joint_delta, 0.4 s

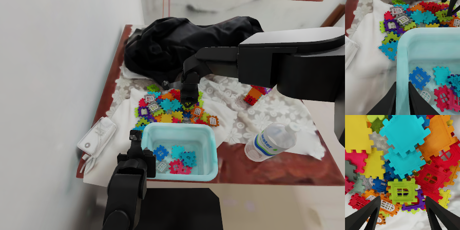R joints -68 8 107 -47 -61 40 51, 604 -45 63, -3 1 -100, 100 0 -3, 66. L joints -28 -3 -24 122 -11 19 -51, 362 114 120, 70 -3 -71, -4 -100 0, 16. Torso joints 0. Base. Camera 216 25 609, 50 -1 -87, 0 -100 1

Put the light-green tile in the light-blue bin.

R513484503524525501473499 L500500500500500500500495 B500500500
